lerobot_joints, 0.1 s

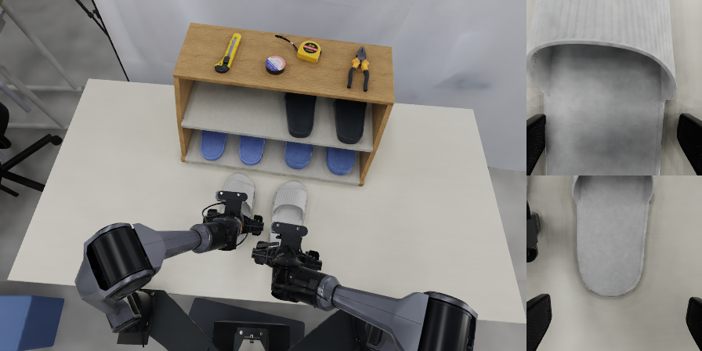R joints 64 89 -46 -29 51 95, 160 -73 92, 40 -6 -91, -10 -99 2, 99. L joints -56 106 -45 48 26 -93, 259 71 15, 43 -2 -90, -4 -100 1, 98. Camera 2 -4 893, 42 1 -91, 8 -100 3
{"right_j1.pos": 63.9, "right_j2.pos": 88.9, "right_j3.pos": -45.8, "right_j4.pos": -29.1, "right_j5.pos": 50.6, "right_j6.pos": 95.0, "right_grip.pos": 99, "left_j1.pos": -56.0, "left_j2.pos": 105.9, "left_j3.pos": -44.8, "left_j4.pos": 47.7, "left_j5.pos": 25.6, "left_j6.pos": -92.9, "left_grip.pos": 99}

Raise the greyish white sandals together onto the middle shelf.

{"right_j1.pos": 64.3, "right_j2.pos": 88.1, "right_j3.pos": -45.8, "right_j4.pos": -30.0, "right_j5.pos": 49.6, "right_j6.pos": 95.4, "right_grip.pos": 100, "left_j1.pos": -56.0, "left_j2.pos": 105.9, "left_j3.pos": -44.8, "left_j4.pos": 47.7, "left_j5.pos": 25.6, "left_j6.pos": -92.9, "left_grip.pos": 100}
